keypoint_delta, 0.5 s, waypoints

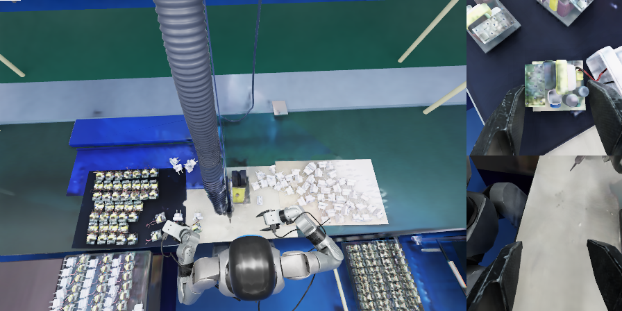R 120 962 91, -78 59 -19, -23 1 97, 51. L -267 1039 72, -58 77 27, 42 0 91, 46. Camera 1064, 0 92 40, 100 0 0

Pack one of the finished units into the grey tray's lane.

R500500500499500505501500496 L484465494483500458521500540
